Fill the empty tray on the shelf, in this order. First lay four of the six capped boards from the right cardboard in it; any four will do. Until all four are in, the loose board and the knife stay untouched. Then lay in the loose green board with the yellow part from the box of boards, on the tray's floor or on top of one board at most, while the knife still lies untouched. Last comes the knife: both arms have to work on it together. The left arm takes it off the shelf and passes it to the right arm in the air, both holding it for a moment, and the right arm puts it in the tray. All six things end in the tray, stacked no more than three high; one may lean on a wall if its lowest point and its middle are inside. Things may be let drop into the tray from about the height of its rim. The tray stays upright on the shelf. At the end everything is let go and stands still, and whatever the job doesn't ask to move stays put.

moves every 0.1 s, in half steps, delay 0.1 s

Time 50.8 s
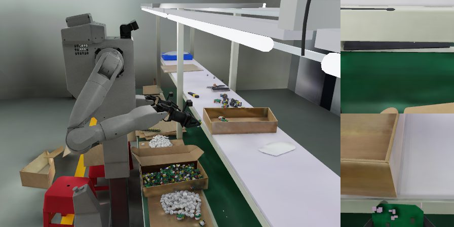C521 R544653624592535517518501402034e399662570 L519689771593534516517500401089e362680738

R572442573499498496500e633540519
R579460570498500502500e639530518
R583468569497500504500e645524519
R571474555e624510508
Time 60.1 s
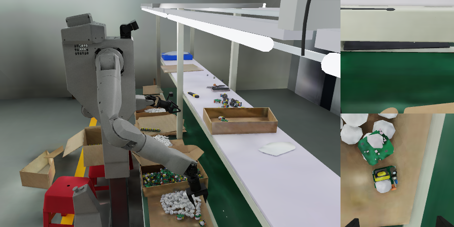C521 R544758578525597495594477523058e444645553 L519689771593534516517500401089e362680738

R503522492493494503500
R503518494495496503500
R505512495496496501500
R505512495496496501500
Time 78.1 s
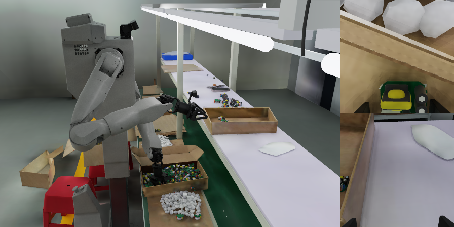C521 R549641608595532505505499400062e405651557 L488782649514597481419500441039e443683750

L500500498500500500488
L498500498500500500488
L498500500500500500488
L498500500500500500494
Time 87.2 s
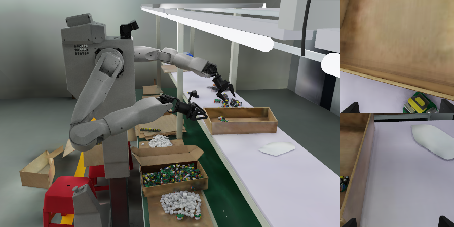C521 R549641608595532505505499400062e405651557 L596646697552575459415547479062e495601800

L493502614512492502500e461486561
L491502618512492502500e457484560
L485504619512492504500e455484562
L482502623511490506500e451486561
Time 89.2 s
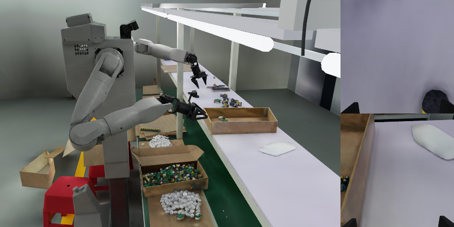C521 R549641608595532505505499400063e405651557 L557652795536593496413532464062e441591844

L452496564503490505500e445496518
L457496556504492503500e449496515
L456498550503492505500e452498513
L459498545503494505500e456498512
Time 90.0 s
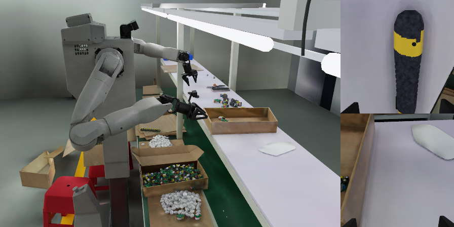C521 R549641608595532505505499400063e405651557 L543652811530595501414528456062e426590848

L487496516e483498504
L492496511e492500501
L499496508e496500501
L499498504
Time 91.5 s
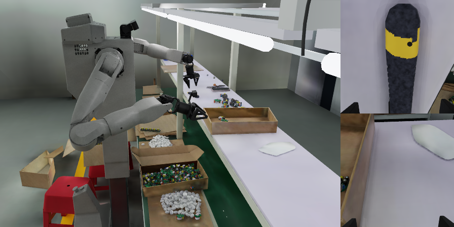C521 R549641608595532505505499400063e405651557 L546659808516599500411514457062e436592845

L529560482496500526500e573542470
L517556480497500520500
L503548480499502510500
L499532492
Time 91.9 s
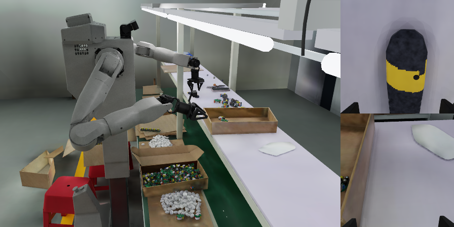C521 R549641608595532505505499400063e405651557 L549668805504600499410503457062e446597842

L500526502
L504522501e499524496
L500522498e499526496
L496528499
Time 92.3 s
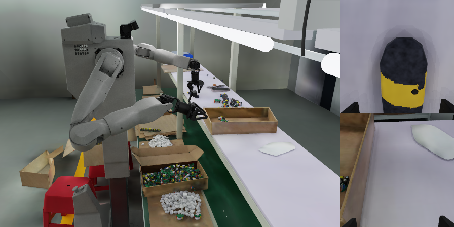C521 R549641608595532505505499400063e405651557 L551670806505600498410504456062e446599841

L490532497
L496524497
L502516498
L502510498500500500460
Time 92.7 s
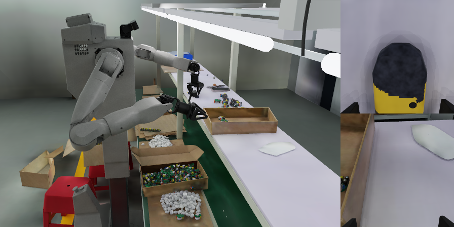C521 R549641608595532505505499400063e405651557 L550674806504600499410503457062e446601841

L500506498500500500460
L500502498500500500460
L500502498500500500467
L500502498500498500467
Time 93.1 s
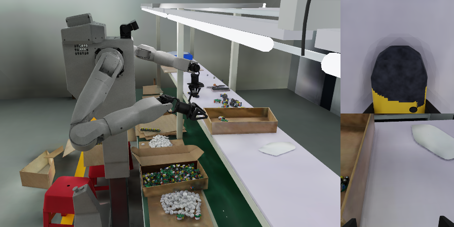C521 R549641608595532505505499400063e405651557 L550674806504600499410503457034e446601841

L502502498500498500467
hold
hold
hold
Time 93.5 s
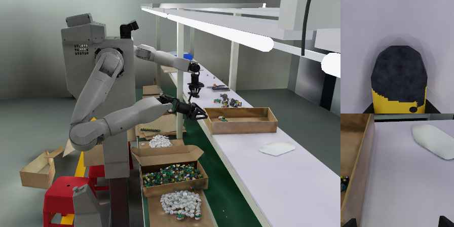C521 R549641608595532505505499400063e405651557 L550674806504600499410503456034e445601841

hold
R505496521503490496500 L499470494498500486490
R510494542505480495500 L500440488494502473490
R511494536505482497500 L491442491493502477490
R513496538502480498500 L493444491489500478490
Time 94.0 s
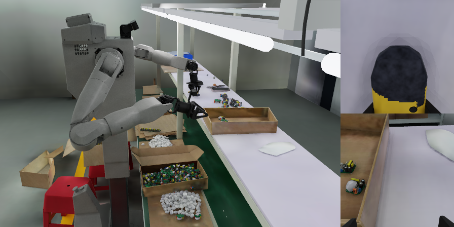C521 R550640614594529516515503401063e406650556 L550668803516599495410512457034e441601843

R516490545505476495500 L501440478483500475490
R513492538503480496500 L496452473484502484490
R515492539503480496500 L498464469480504487490
R517492551505472495500 L506460456470504485490
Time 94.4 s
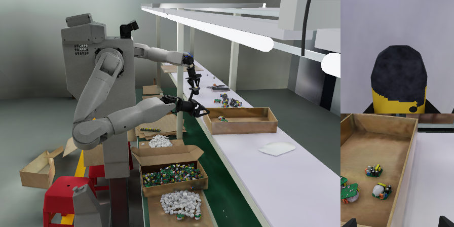C521 R552639622592526529529504404063e410648553 L552657797530594484412520456034e434600845

R513492536503480496500 L500476470479502493490
R514488530503484496500 L504478470481504495490
R515492547505476495500 L511472455471508492490
R517490561507468495500 L513462439461508490490
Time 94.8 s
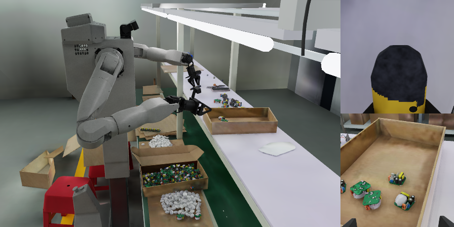C521 R554638632586522546546507411063e417645551 L552652788534587463411516456034e432600845

R522484554505470493500 L512466445463506491490
R522480556505470493500 L510470443463508493490
R522482556505470493500 L511470441463508491490
R522480554505470493500 L513468441465508491490
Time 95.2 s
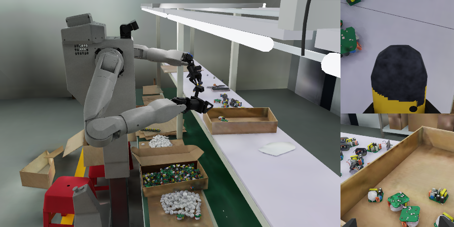C521 R557637644574518565565509424063e427643549 L555645775537571440410510457034e433603845

R524478554505470493500 L513466441463508491490
R523478550505474493505e560512517 L515466440463508491490
R520480531503482492505e542514516 L507480465479504495490
R519480533505482493500 L507482465479506495490
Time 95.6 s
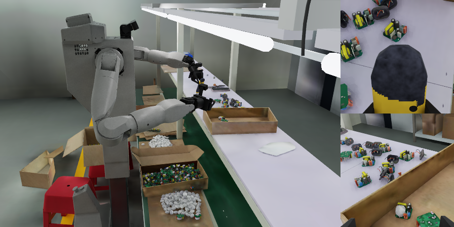C521 R560634654560513579578509438066e437643551 L557639764537553424409505460034e435606844

R513488524505488497500 L505484479484504496490
R515494539505482497500 L509476467477504495490
R518486541505478495500 L511470451469506491490
R515486537505480495500 L508478461477506495490
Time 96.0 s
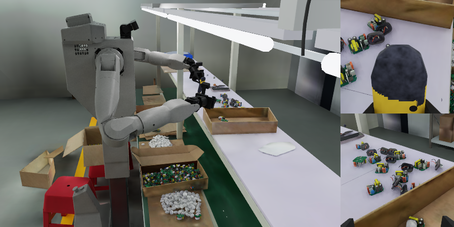C521 R561635662549510586586510450066e444646554 L559634757536537415408503462034e437608842

R521478537505482493500 L506482460479506495490e520510491
R519480547505474493500 L509470451469508491490e524514487
R518486559507470495500 L514458443463508491490
R521480535507482495500 L510474461479506493490
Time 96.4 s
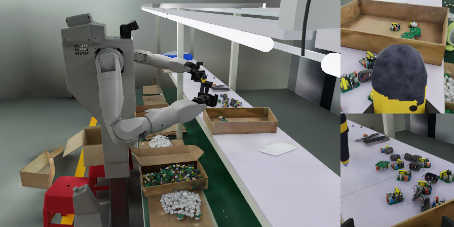C521 R563633670534506594593509465066e454649560 L561630749534518408406500465034e441612840

R521478537507482493500 L508474459477506493490
R517486549505476493500 L509470453469508491490
R522490560505470495500 L513464441461508492490
R523476562509470493500 L510466431461512490490
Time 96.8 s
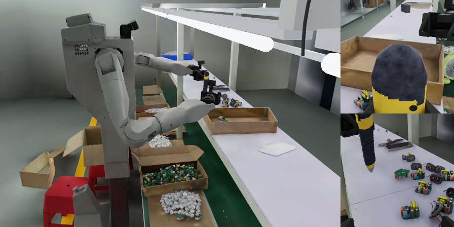C521 R565632679518502598598507482066e465652569 L564623740532497405405499468034e447618835

R524474560509470491500 L508466430461512490490
R524478556507474493500 L511468439465510491490
R519482549507478495500 L507472451471508492490
R517484539507482495500 L506478460477506493490
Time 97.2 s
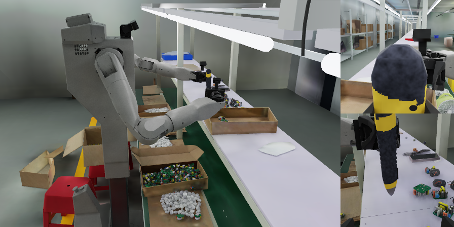C521 R569629690497496600600503504066e478653581 L566616726524470408403498476034e455627827

R511490524503490496500 L503484478486504496490
R509494520502492498500 L503486482488504496490
R506496517502490498500 L502484486488502496490
R507498519502490498500 L504484486488502496490
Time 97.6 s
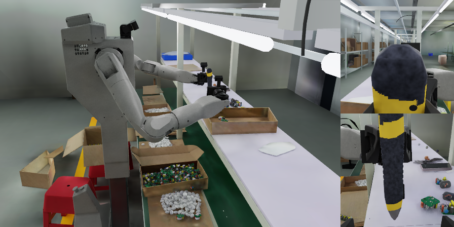C521 R569628694489495599599502511066e483653586 L567614724522463410403498477034e458630824

R507494519503494496500 L501488482490504497490
R504494517503494496500 L500488486490504497490
R504496515500494498500 L503486490490502497490
R504496515500492498500 L501488490492502497490
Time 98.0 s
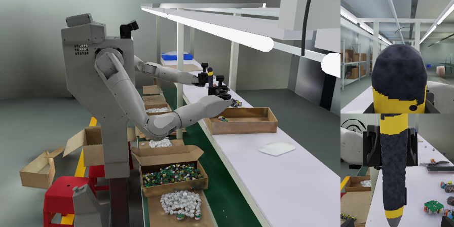C521 R570627697485493599599500515066e486653590 L567613720520457412402498479034e461633821

R504496513502494498500 L501488490492502497490
R505496509 L499490494494502497490
R501500506 L500494500
L498496502
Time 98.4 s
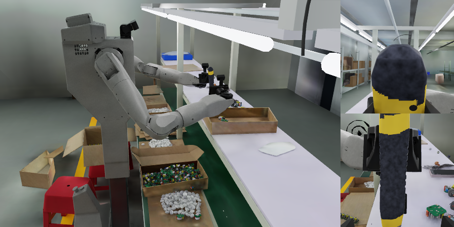C521 R571627698483493598599500517066e488653592 L567612718519454414402497480034e462634819

L499494504
L499494504
L499494504
L500496502
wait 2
R490500525498498502494
R485498546498498502494
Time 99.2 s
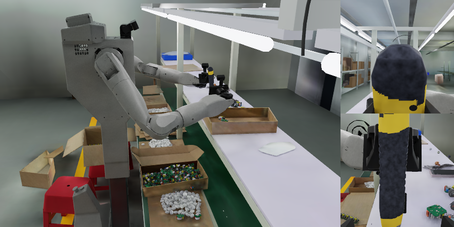C521 R571627699483493598598500517065e488653593 L567612718519453414402498480034e462634819

R482496556
R484494538
R492496527
R496498526
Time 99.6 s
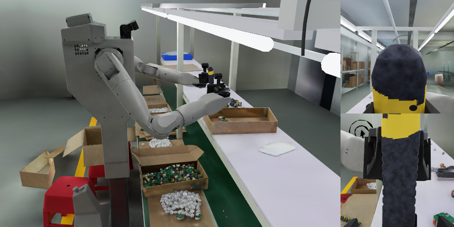C521 R568626708481493598598500519061e490654597 L567612718519453414402498480034e462634819

R496498526
R495496521
R495498519
R498500516
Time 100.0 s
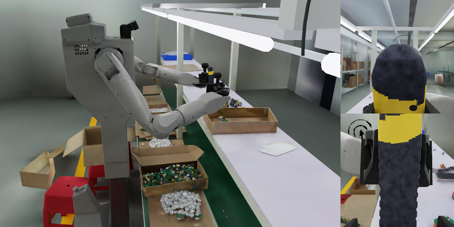C521 R568626712482493598598500518061e490655598 L567612719519453414402498480034e462634819

R498498516
R498498516
R498498514
R497500510500500502460
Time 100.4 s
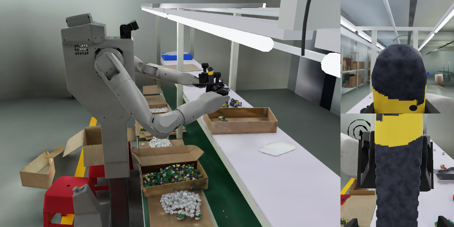C521 R567626715482493598598500518054e491655600 L567612719519453414402498480034e462634819

R499500504500500502460
R500500500500500500460
R500500500500500500472
R500500500500500500472
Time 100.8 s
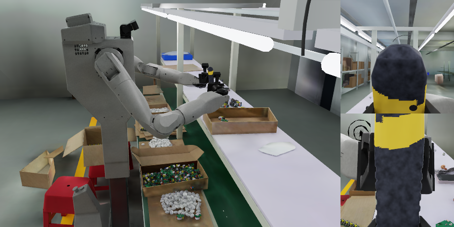C521 R567626715482493598598500518029e491655600 L567612719519453414402498480034e462634819

R500500500498500502472
hold
hold
hold
hold
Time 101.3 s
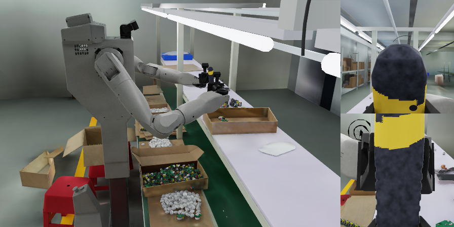C521 R567626715482493598598501518029e491655600 L567612719519453414402498480035e462634819

L498500500502500500532
L498500500502500500532
L500502500500500500529
L500502500500500500509
hold
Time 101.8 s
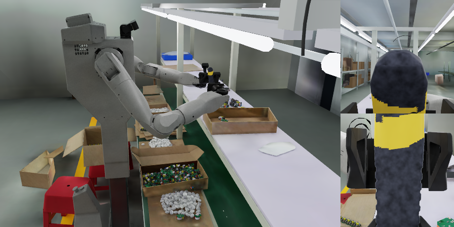C521 R567627715481495598598501519029e491655600 L567611719519453414402498480065e461634819

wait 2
R506502471 L489506523
R515504442498502498490 L479508543
R533510428492506497490 L475508557
R547514424484508496490 L480512556
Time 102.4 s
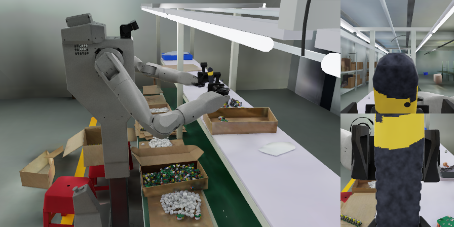C521 R570628707483497598598500517029e491653596 L564612726519454413402499480065e458633822

R541518441484506496490 L484510542
R546510448481508493490 L480508538
R550514449477508493490 L480506538
R554514449477508495490 L480506538
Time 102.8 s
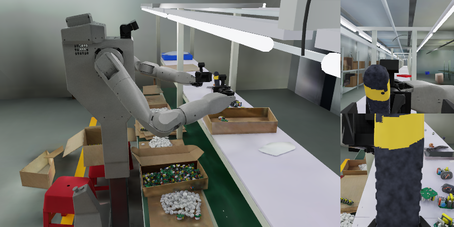C521 R577631698487510599599498514029e492648591 L561613732518453413402499480065e453632826

R556512448477508495490 L484508542
R556516446475508492490 L481506544
R554512449477508493490 L480506540
R554510447479510493490 L482508540
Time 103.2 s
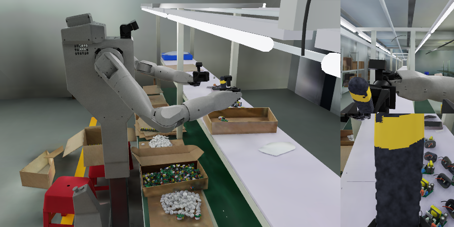C521 R587635688493527596599495509029e496641588 L557614740519454413402498480065e448630830

R554512447477510495490 L480508542
R552514447477508495490 L482508540
R554510447477508493490 L488504525
R556510446477510493490 L497502510
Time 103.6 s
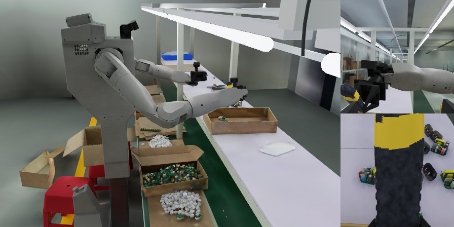C521 R597639679499542591600492505029e500635587 L554616747519454413402498479065e444629832

R554508449479508493490
R554510447477508493490
R554512447475508492490
R552508451479508493490
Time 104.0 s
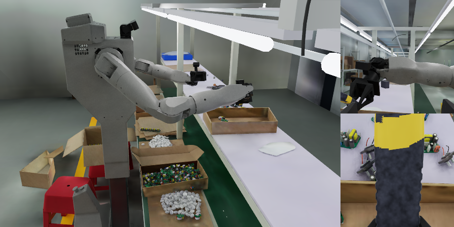C521 R607643669506557582599488501029e503629587 L554616747519454413402498479065e443628833

R552512451479508495490
R549526453474508496490
R545526458476506497490
R535536471480504501490
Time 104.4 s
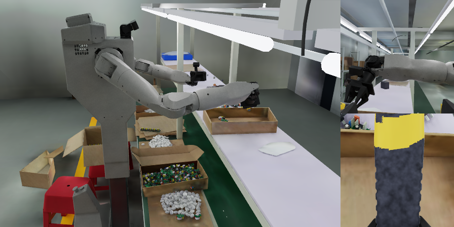C521 R618650657512571569599486497029e508623589 L554616747519454414402498479065e443628833

R528550478479502505490
R524554485479500505490
R515532496488500502490
R510524499492500503490
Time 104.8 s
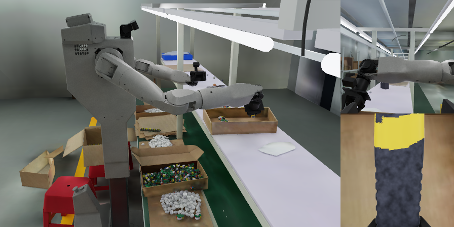C521 R621660654510580560599489498029e510622593 L554616747519453414402498479065e443628833

R504526499491500505490
R507528495491500505490
R504526499493500505490
R502522502495500503490
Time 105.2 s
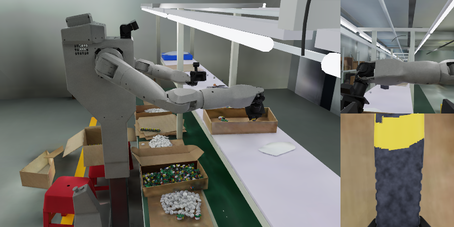C521 R622665653508583555600492498029e512621596 L554616747519453414402498479065e443628833

R502516502496500501490
R502514500496500501490
R502514500495500503490
R504512501
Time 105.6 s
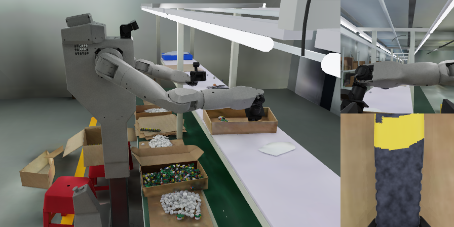C521 R622668653507585553600493499029e513622598 L554616747519453414402498479065e443628833

R504512501496500501490
R502506500
hold
hold
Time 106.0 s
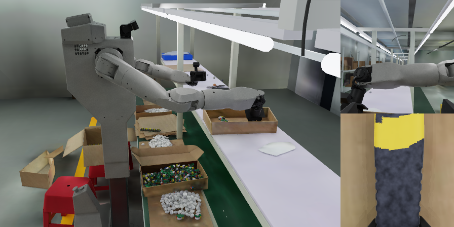C521 R622670652506586551600494499029e513622599 L554616747519453414402498479065e443628833

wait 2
R502498500500500500516
R502498500500500500516
R500498502502500500515
hold
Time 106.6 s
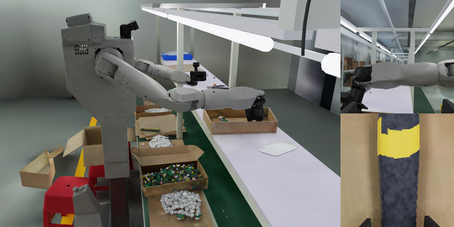C521 R622669653506586551600494499043e513621599 L554616747519453414402498479065e443628833

R498504500
R498504498
hold
R498458488505500495500
R496414473512500490500
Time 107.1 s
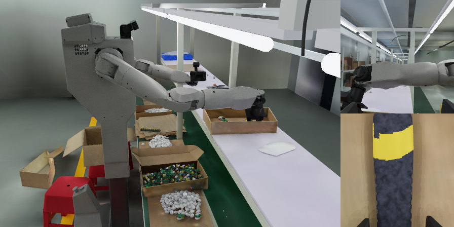C521 R622668653506585552600493499043e512621596 L554616747519453414402498479065e443628833

R484390457518500485500
R479390436519504481500
R462410426521504479500
R448430430523502481500
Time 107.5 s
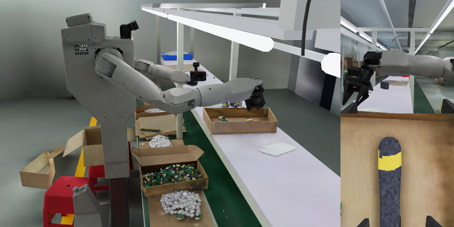C521 R617640645519572567597477497043e503619580 L554616747519453414402498479065e443628833

R441440435523500481500
R443436435523502479500
R466460457512502488500
R485496476
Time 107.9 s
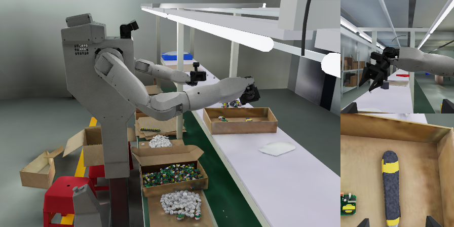C521 R609630634527561575594467492043e493620568 L554616747519453414402498479065e443628833

R500510498
R496506512
R499502508
hold
